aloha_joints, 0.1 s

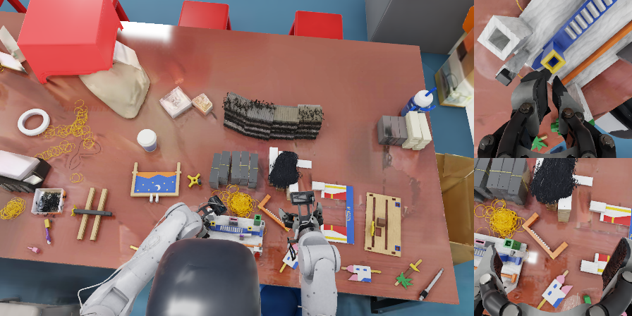R joints -88 -79 92 -126 -77 -3 65, 459 -235 239, 79 13 -59, 16 -99 -1, 121. L joints 62 -78 -54 -88 67 -14 -80, 405 77 66, 17 -19 -97, -74 -67 0, 0. Camera 58 -50 1396, 44 2 -90, 8 -100 1
[1.083, -1.362, -0.944, -1.530, 1.168, -0.236, -1.396, 0.00, -1.537, -1.384, 1.598, -2.191, -1.339, -0.054, 1.129, 1.00]

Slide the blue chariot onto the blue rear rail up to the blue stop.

[1.071, -1.384, -0.924, -1.514, 1.177, -0.219, -1.396, 0.00, -1.537, -1.384, 1.598, -2.191, -1.339, -0.054, 1.129, 1.00]
